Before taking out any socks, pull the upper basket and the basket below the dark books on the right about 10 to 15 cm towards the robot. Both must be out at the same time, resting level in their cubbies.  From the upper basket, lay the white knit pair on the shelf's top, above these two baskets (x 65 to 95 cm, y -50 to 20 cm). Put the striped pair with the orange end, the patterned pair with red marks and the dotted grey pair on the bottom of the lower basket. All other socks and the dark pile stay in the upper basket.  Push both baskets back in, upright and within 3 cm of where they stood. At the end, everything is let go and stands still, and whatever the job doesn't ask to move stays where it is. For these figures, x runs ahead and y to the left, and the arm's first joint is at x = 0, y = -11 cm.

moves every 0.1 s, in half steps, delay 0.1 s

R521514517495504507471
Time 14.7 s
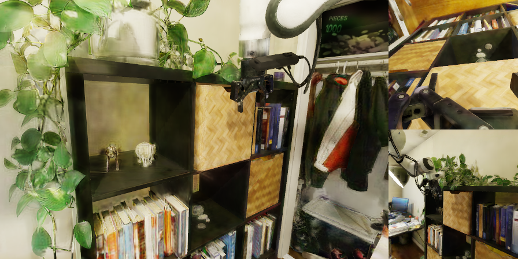C511 R546516416514595527409523466089e639427338

R541526532492508511471
R560540546487512518474
R554534536488508516484
R560532535488508516493
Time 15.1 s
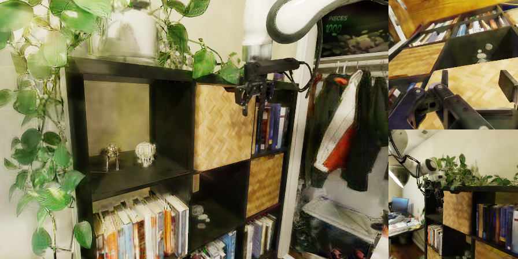C511 R549519420511596524407519469066e639427339

R563530531489508518500
R572532536489510522500
R558524526493508517500
R563526527491508518500
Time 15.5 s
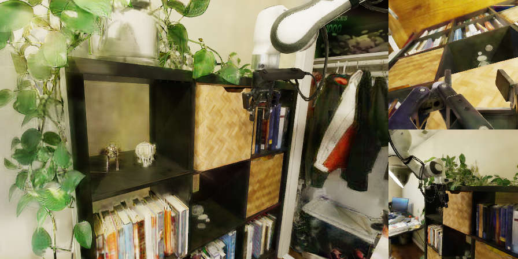C511 R558526428504599516404508474059e641427340

R561528527489508520500
R568534534487510522500
R557526528493508517500
R557528530493508517500
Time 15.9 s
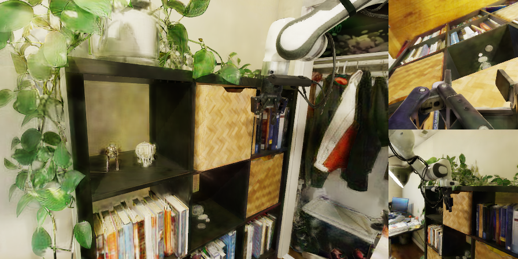C511 R567530434497599510402499479059e643427341

R555530530491510520500
R562538537489510522500
R549530531493508517500
R548536537493510519500
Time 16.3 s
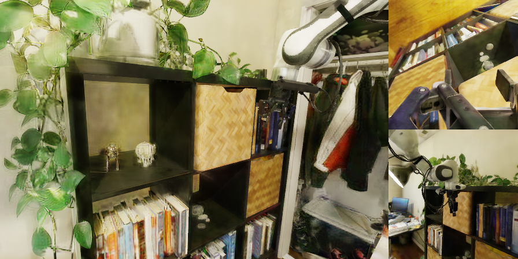C511 R576535440489599505402490485059e644427343

R546540539493512523500
R554548546492514526500
R544540538495512519500
R542542540497514521500
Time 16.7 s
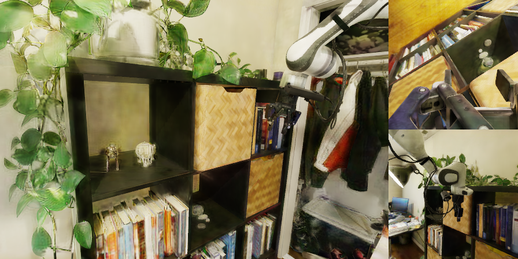C511 R583540446479598502402480493059e645427347

R539544545500516524500
R544550548500518526500
R551556555500522528500
R553560559502524528500
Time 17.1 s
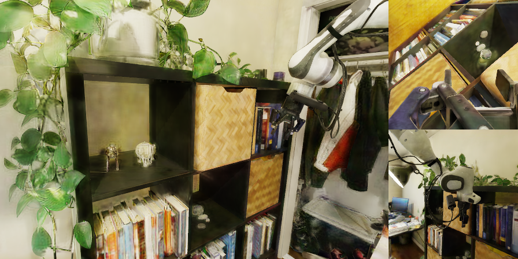C511 R589546453468595503405468502059e644427353

R544554552504522524500
R541558555506524525500
R537558559508526527500
R530546550508522523500
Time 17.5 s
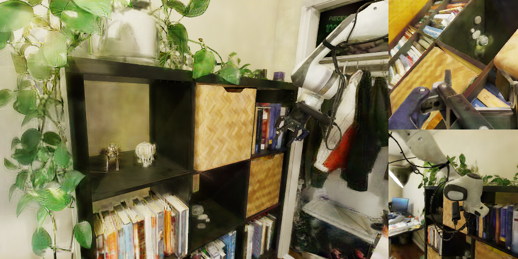C511 R595554459457590507411456513059e642429360

R533550558510524523500
R530552566512528526500
R525540555511522519500
R527548559511524521500
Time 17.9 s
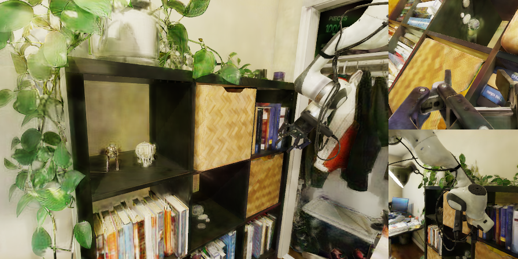C511 R600562467445582518422442524059e639431369

R524550563514528524500
R525556571517534530500
R525562573517534532500
R526564575519536533500
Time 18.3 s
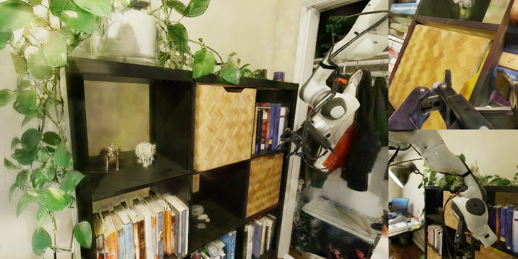C511 R603570474440573532434432532059e637435378

R524564577519536533500
R523560573519534532500
R522552567518530526500
R519544560515526522500
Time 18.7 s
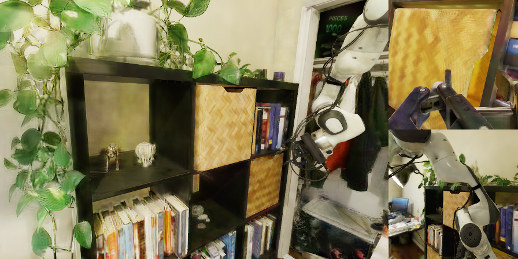C511 R607580482437560549453420537059e635442389

R513526545512518514500
R508518537510514513500
R507512533510512513500
R507510531510512513500
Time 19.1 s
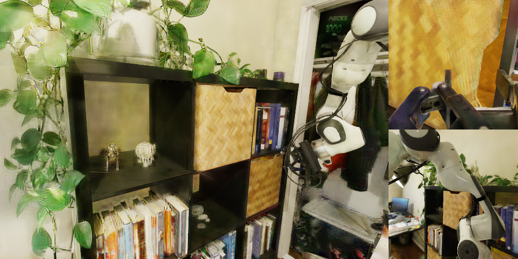C511 R609585488438553557463415538059e635448396

R508510529510512511500
R508512527510512511500
R508510525510512511500
R508510523509510509500
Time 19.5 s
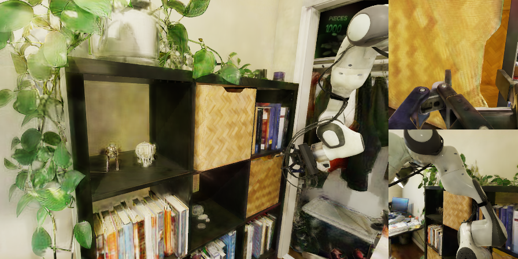C511 R610587490438549561468413538059e635450399

R507508521509510509500
R505504517507506507500
R502500514507504505500
R502496512507504503500
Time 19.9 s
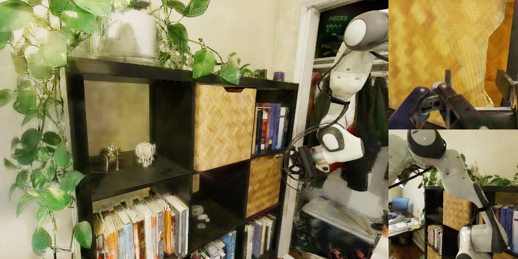C511 R610590492439546565473411538059e635453401

R502494512506504501500
R501494510506504501500
R501494508506502501500
R503494506
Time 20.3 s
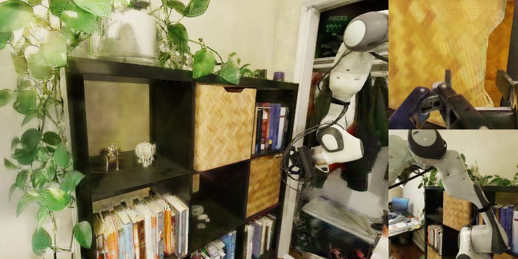C511 R610589493440545566474411537059e635453402

R503496504
hold
hold
hold
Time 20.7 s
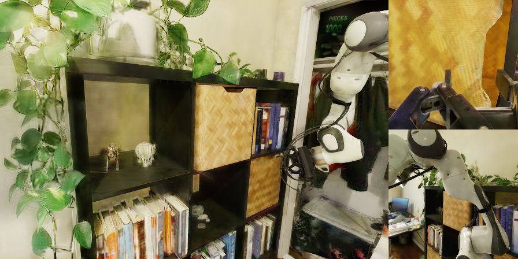C511 R611589494440544567474410535059e636454402

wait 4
R488510512
R474518526
R476518526
R470524531
R472526531
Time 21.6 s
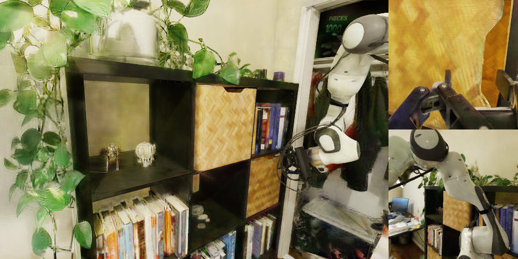C511 R608589496439542567475410535059e635455403

R472524531
R479520523
R483520519
R487518518495502497500
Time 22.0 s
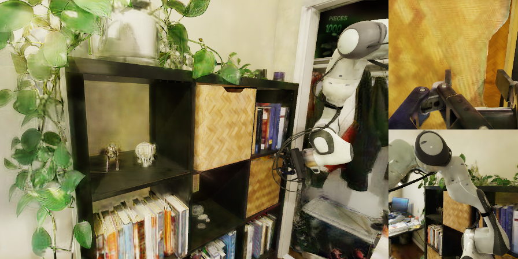C511 R604592500438541567476409534059e633458406

R488518516495502497500
R486518516495502495500
R486518516493502495500
R486518516493502495500
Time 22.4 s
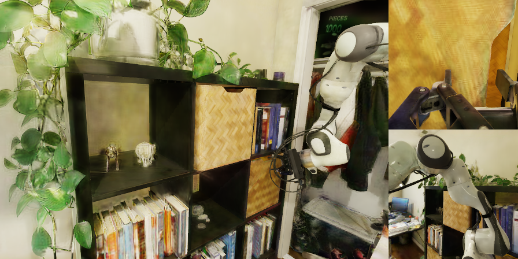C511 R603593502439540568477409533059e633460407

R488516514493502495500
R491514509493502495500
R495512505493502497500
R498510502493502497500
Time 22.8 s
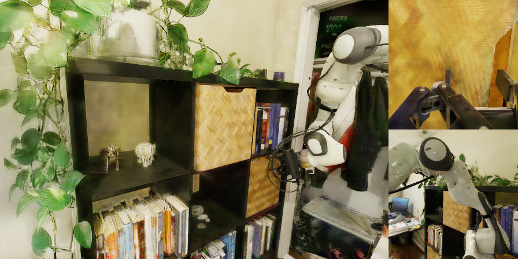C511 R601594503439541568476409533059e632462408

R500508502493502497500
R500508502493502497500
R500506502493502497500
R498506502
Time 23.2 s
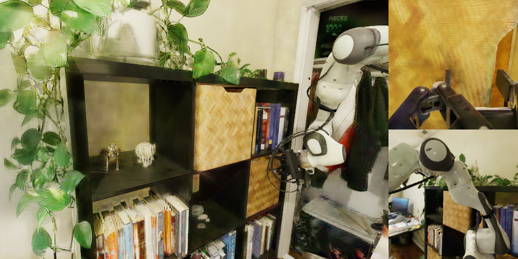C511 R601595504439542568475409534059e631462408

R496504501
hold
hold
R504500499
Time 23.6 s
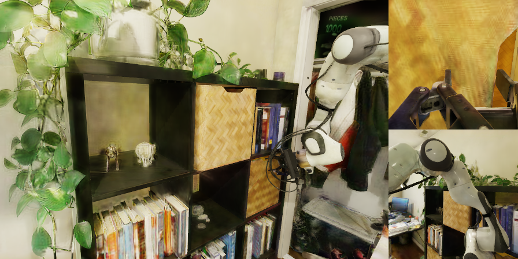C511 R600595504440544567475410536059e631462408

R506500501
R504500499
hold
hold
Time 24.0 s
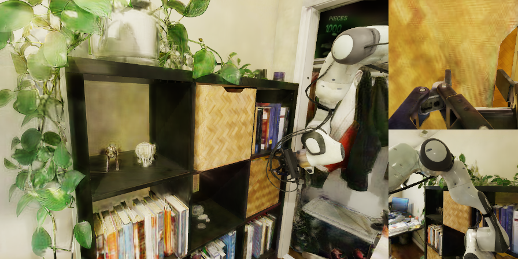C511 R601595504440544567475410537059e630462408

hold
R500510498497498496500
R501522496491498493500
R503528493491498493500
R505530491493498495500
R508530485495498497500
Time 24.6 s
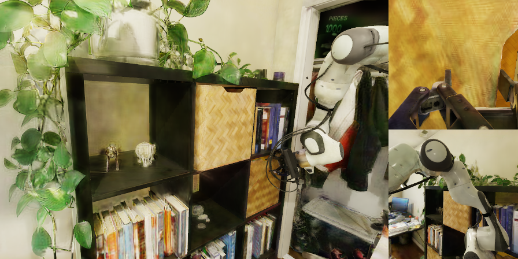C511 R601596504441546567474411538059e630462408

R511532480495498497500
R514532476495498497500
R518532471495498497500
R525530462482498487500
R531526451468498478500
R538522442457498468500
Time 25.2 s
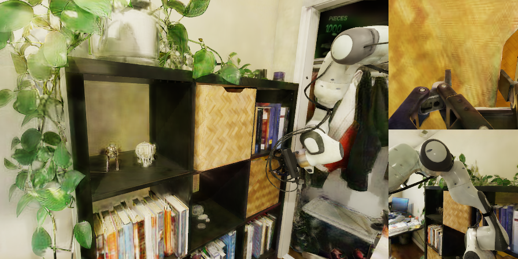C511 R601596504441546566474412539059e630462408

R545516435450498463500
R546510432448498461500
R545504435448498463500
R541498439450498463500
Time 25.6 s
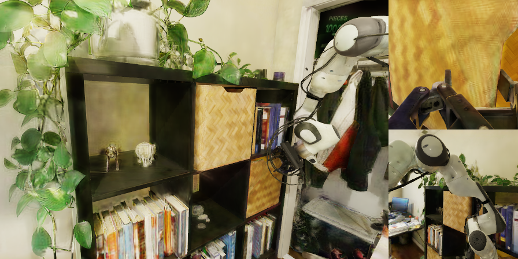C511 R604596499451570552461429558059e627457403

R540496441452498463500
R538498442452498463500
R535496440452498465500
R537496436450500465500
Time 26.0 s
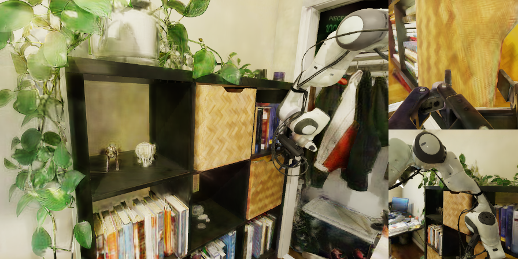C511 R608594496464587533449452572059e625454400

R540496429450500465500
R538498430455500472500
R534500432462500479500
R531504441472500488500
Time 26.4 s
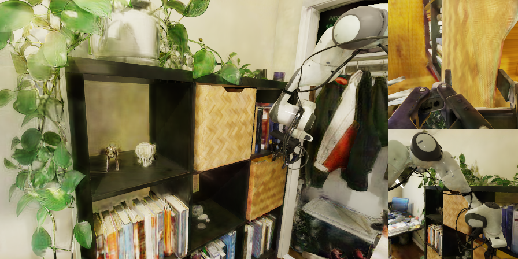C511 R610592492479597516444475579059e619453396

R523508454479498493500
R515510463483496496500
R510512472486496498500
R507514477488496498500
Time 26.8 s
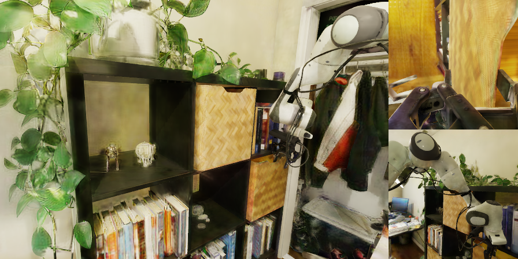C511 R612591490483598511444481581059e618452395

R507514477488496498500
R507514477490496498500
R507514477490494498500
R507514477490494498500
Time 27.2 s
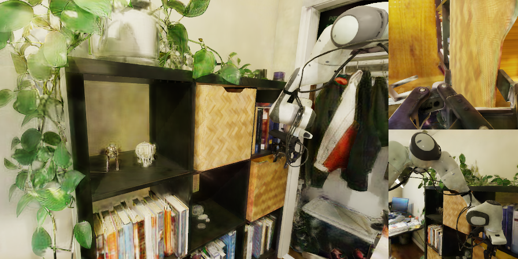C511 R611592490483598510445482581059e618453395

R507514477490494498500
R507514477490494498500
R507514477490496500500
R507512481492498499500
R508510487
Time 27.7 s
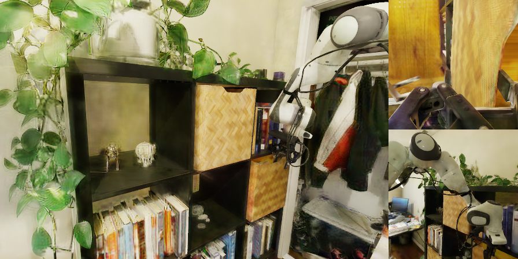C511 R611592489484598507443485581059e618453395

R507506493
R506502497
hold
hold
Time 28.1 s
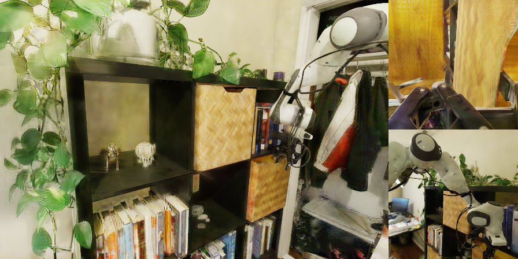C511 R612593487484599505443487581059e618453396

hold
hold
hold
hold
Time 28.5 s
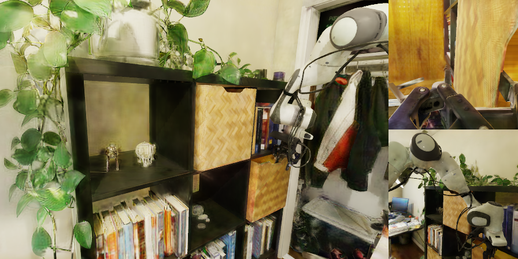C511 R612593487484599505443487581059e618453396

hold
R496498501
R496498501
R498496500502500502460
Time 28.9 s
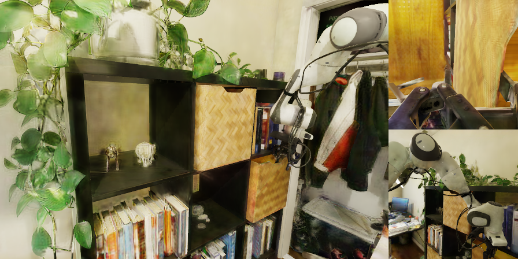C511 R613593487484599505443487581059e618453396

R498492500502500502460
R500490498495500497460
R500488498489500492460
R499488496489500492465
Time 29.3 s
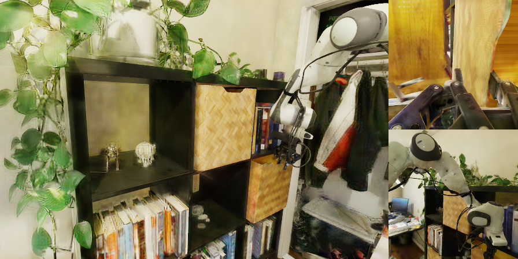C511 R613593487485599504443488581031e618453396

R500486500491500495475
R498490502495500497485
R498490502498500498494
R497486505500500498494
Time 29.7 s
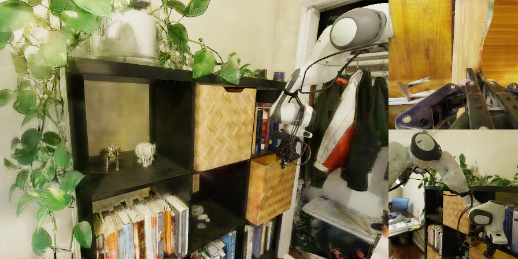C511 R613593486487599500443493582007e618453396

R497480505500500500494
R500474502
R502470500
R505464495
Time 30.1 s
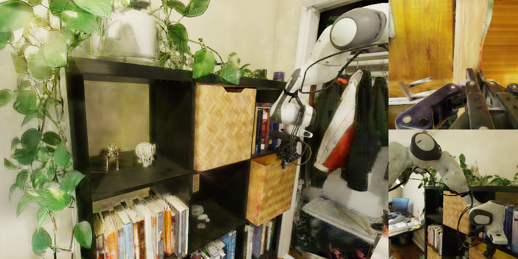C511 R614593486488599499442494582006e618453396

R507460491
R510462484
R511462478
R514462474
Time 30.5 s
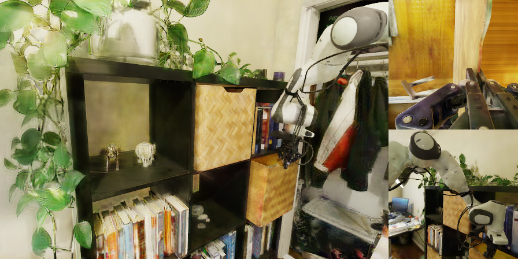C511 R616592484489599498442495582007e618452395

R518462471
R518464471507498503495
R518464471507498503495
R518464471509498503495
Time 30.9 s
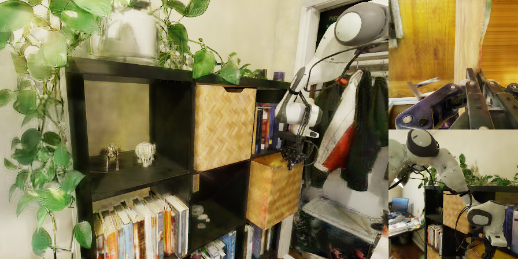C511 R620592479489599496444497582006e620450393

R518464471509496503495
R518464473509496503495
R516464475509496503495
R510464486509496503495
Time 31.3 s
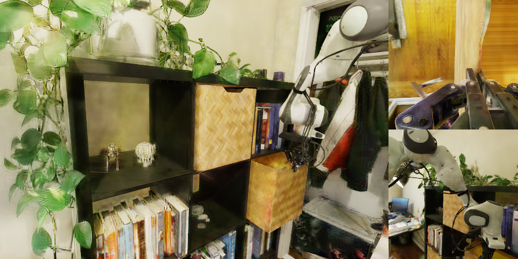C511 R623592474489599496444497583006e621448391

R505468493509496503495
R504472497510496502495
R500472502510496502495
R499472506510496502495
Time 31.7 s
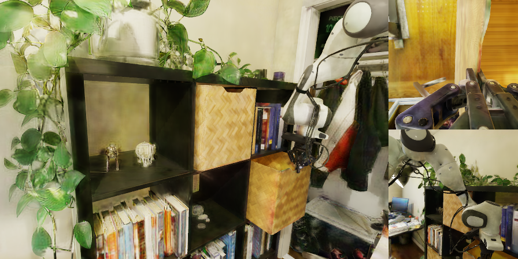C511 R625592471489599496444497583006e623446390

R497472509509496505495
R495478509509496505495
R495484509509496505495
R495490509509496505495
R496496511509496505495
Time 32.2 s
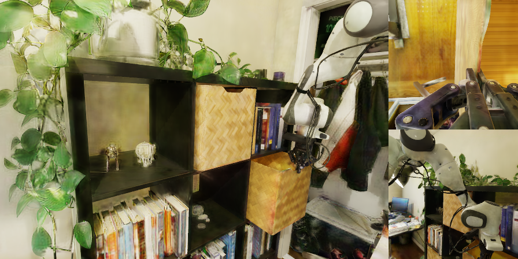C511 R625592471489599496444497583006e623446390

R496496511509496505495
R494494513509496505495
R492494513510498502495
R492492515510498502495
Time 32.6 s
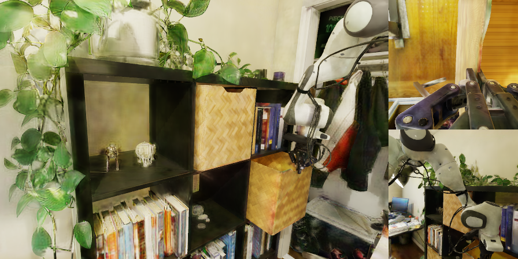C511 R626593470489599496443497582006e623446390

R492492515510498502495
R492492515510498502495
R492492515509498503495
R492494513507498503495
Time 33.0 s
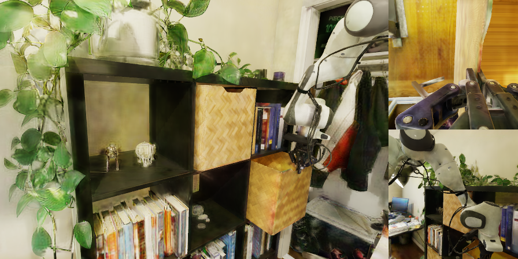C511 R625593471489599497443496582006e623446390

R494494511
R494494511
R493494509
R493494507
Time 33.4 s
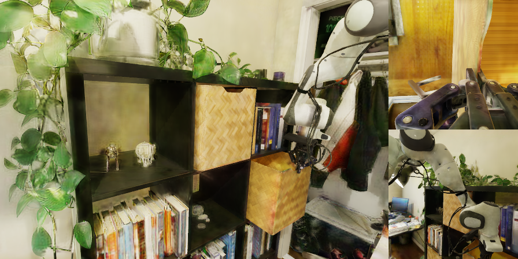C511 R625592472488599500442493582007e623446390

R495494505
R495494505
R495494505
R495494505
R495496505
R496496503
hold
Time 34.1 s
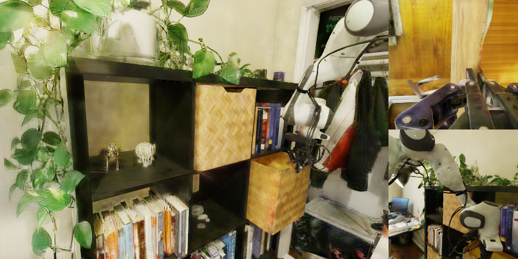C511 R625592472488599500442493581007e623446390

R502496502
R502496502
R502496502
R502496502
R502496502
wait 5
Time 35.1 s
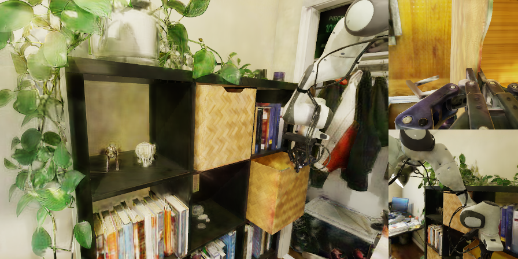C511 R624592473487599500442493581007e623446390

R501500496
R501500496
R501500496
R501500496500500500528
R501500496500500500528
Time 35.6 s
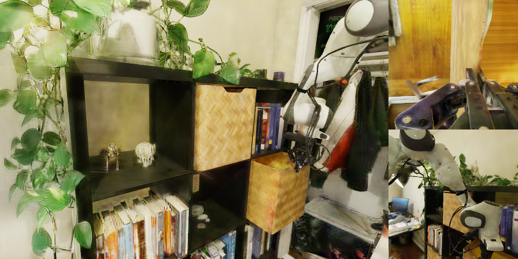C511 R624592473487599500442493581008e623446390

R501500496500500500526
R501506492498500498517
R502514488498500498508
R504516487
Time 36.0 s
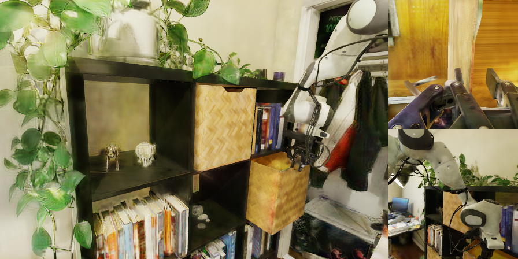C511 R624590474486599501442491581035e624445389

R504516489
R505514491
R503512495
R500508500
